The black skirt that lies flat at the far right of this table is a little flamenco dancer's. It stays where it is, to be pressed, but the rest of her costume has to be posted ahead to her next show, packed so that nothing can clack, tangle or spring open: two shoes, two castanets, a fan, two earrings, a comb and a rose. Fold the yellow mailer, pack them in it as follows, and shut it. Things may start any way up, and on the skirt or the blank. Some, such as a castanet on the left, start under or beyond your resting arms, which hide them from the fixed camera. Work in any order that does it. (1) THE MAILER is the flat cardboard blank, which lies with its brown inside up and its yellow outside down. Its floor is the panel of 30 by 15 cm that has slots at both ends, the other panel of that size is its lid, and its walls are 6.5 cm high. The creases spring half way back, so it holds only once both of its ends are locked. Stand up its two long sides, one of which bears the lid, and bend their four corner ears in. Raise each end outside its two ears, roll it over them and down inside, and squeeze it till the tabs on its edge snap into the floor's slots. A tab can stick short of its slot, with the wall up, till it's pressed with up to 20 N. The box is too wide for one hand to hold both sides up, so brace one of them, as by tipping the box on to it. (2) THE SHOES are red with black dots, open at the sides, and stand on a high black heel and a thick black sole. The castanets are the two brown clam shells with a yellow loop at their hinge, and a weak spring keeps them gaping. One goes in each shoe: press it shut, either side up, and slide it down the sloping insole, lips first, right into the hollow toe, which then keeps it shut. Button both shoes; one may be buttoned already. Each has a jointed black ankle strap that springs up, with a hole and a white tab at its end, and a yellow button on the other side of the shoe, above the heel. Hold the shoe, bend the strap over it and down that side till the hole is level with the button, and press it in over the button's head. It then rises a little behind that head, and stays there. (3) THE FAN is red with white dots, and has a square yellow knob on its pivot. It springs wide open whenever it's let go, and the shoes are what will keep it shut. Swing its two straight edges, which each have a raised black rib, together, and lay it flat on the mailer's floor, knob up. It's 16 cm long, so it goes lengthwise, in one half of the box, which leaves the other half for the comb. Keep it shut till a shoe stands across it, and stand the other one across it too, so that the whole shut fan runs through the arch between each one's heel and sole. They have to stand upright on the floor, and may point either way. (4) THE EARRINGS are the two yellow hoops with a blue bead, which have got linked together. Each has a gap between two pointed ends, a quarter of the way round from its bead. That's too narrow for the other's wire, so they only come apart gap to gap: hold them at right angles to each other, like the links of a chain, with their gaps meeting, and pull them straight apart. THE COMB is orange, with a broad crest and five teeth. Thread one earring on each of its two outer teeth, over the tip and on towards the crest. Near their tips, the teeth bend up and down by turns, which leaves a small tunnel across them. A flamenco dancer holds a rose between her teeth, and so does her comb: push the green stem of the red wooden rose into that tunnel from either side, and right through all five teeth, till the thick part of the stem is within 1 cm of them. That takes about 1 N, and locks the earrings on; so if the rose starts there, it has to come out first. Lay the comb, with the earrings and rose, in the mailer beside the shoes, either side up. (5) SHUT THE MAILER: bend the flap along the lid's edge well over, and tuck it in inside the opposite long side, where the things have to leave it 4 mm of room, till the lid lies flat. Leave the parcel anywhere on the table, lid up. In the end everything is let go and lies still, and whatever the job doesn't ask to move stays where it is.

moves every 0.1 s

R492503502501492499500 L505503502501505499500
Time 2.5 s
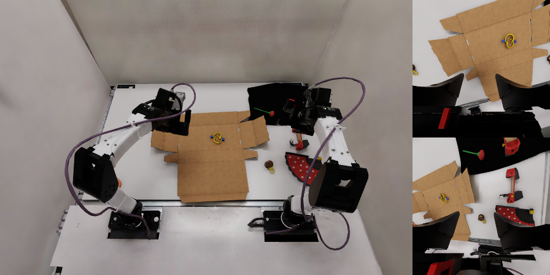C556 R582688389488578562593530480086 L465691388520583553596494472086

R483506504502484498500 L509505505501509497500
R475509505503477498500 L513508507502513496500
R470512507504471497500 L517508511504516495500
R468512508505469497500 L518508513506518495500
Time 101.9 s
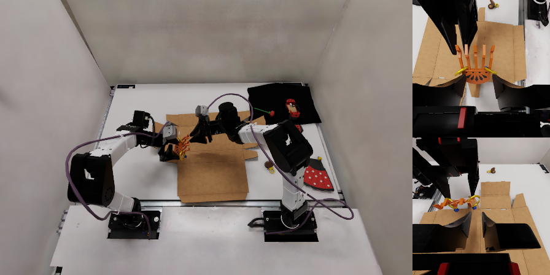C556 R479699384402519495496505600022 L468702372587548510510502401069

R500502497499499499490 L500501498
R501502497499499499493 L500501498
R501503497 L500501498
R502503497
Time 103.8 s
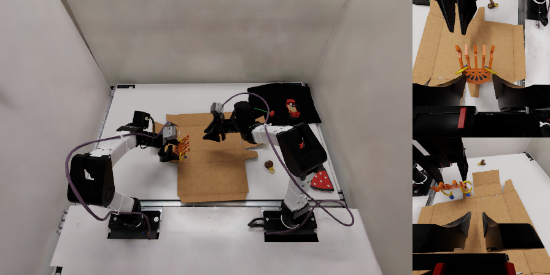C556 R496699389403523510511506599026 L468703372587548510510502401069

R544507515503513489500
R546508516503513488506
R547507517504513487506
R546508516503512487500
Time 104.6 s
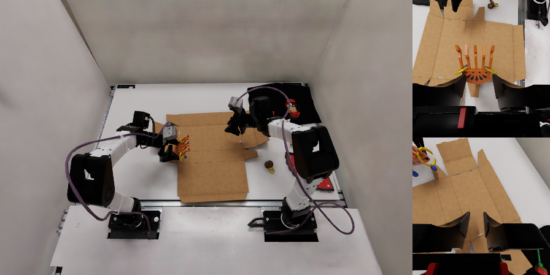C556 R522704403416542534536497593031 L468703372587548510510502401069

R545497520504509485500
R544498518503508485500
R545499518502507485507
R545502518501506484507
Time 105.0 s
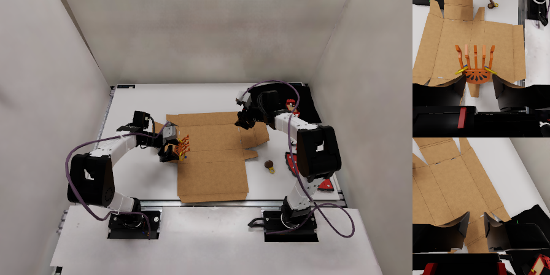C556 R534702410426550544544488589035 L468703372587548510510502401069

R545505517500506484505
R545510517498505484500
R545515515496505483500
R545515515495504484500
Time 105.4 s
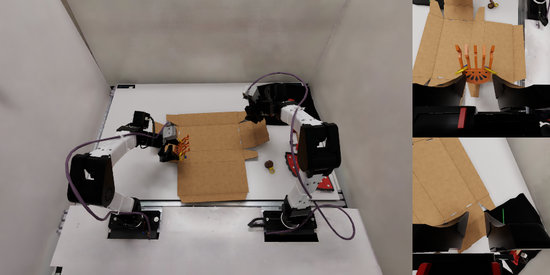C556 R547702418436559550548480585038 L468703372587548510510502401069

R546513514495504484505
R546512514495503484505
R545511513495502484500
R545512513494501484500
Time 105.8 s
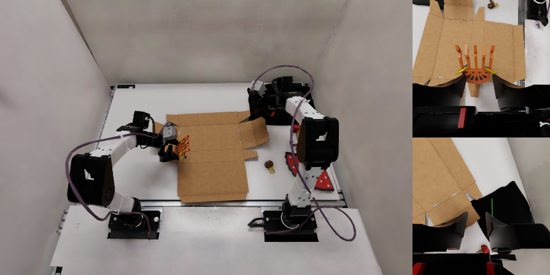C556 R560703426447567552549475583042 L468703372587548510510502401069

R544513513494500483500
R543513511493500484500
R540518510493500486500
R536521509492499489500
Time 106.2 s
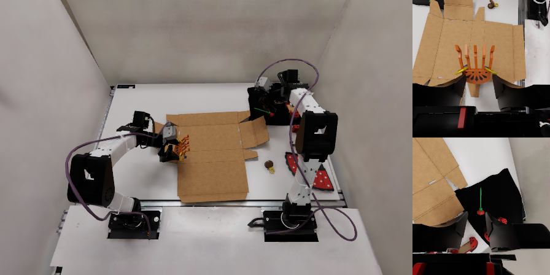C556 R572705434458575551547470583042 L468703372587548510510502401069

R532523507493499492500
R522518501493499494500
R514518498494499497500
R508516498496499499500
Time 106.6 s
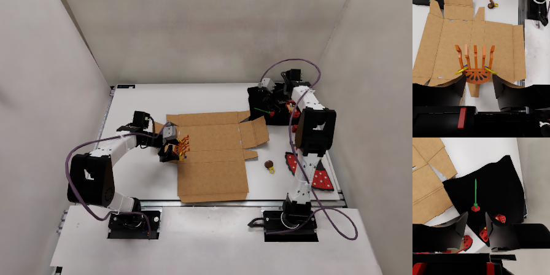C556 R579710437461579548546471584042 L468703372587548510510502401069

R506516501497499500500
R507516501497499501500
R506513503
R505509504
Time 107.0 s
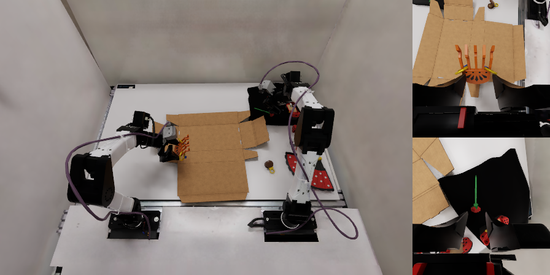C556 R580715437462580546547474584042 L468703372587548510510502401069

R503507504
R503506504500498502500
R503507505
R503505503
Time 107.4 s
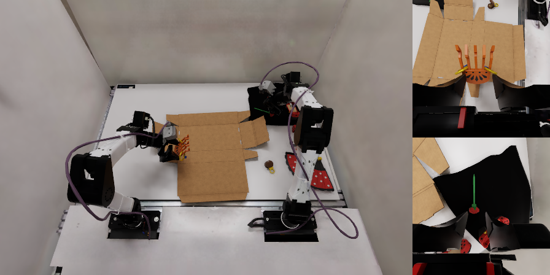C556 R582717439462580546547474584042 L468703372587548510510502401069

R501503501
hold
R498499500500498502500
R498499500500498502500
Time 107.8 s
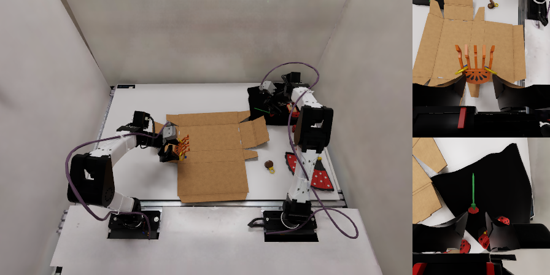C556 R582718439462580546547474584042 L468703372587548510510502401069

R498499500500498502500
R498501498500498502500
R498502498500498502500
R498502498
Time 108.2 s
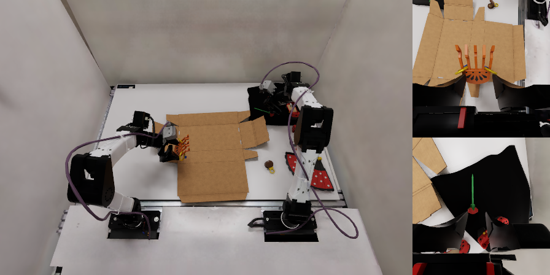C556 R582717440462580546547474584042 L468703372587548510510502401069

R499502498
R499502497
R499502497
R499502497
R499502497
R500510496497500502506
R501517495495501503506
R502518494495501502505
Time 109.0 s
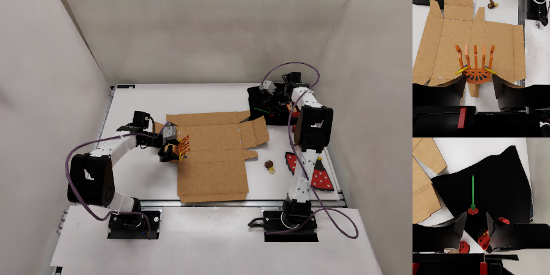C556 R582719439460580545547475585048 L468703372587548510510502401069

R502520495495501502500
R501517496496501502500
R500515497496500501500
R499512498497500501500
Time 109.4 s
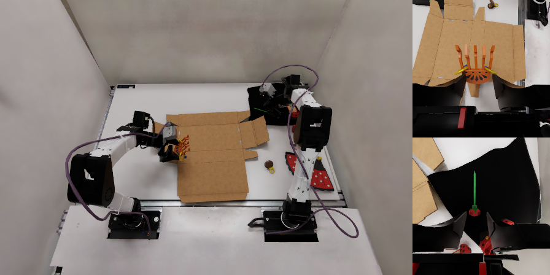C556 R582723439460581543548478585048 L468703372587548510510502401069

R499511498497500501500
R499509499
R500508500498501501500
R500510501
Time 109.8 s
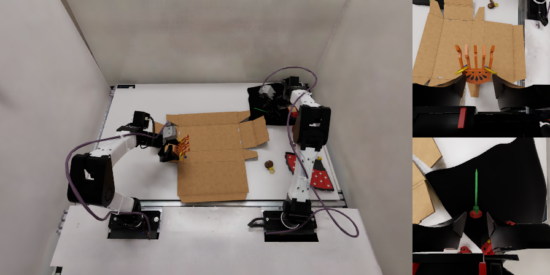C556 R582726438460582541548480586048 L468703372587548510510502401069

R500509501498501501500
R500505501
hold
hold
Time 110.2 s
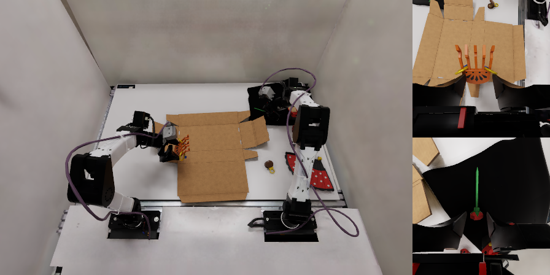C556 R582728438460582540548481586048 L468703372587548510510502401069

hold
R500500501499500501460
R500500501499500501460
R500501500499500501463
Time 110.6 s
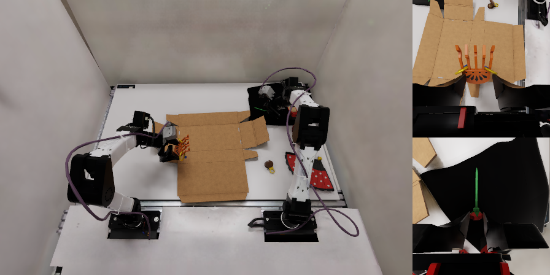C556 R582728440460582541548480586031 L468703372587548510510502401069

R499501496498500501470
R499501496498500501470
R499501496498500501470
R499501496
R499501496
R499501496
R500501496
R500501496
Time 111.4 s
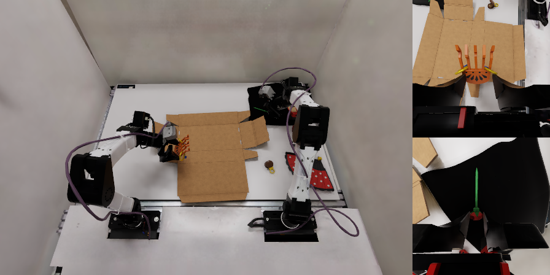C556 R582728439459582541548481586031 L468703372587548510510502401069

R500501497
R500501498
R500501498
R500500498
R500500498
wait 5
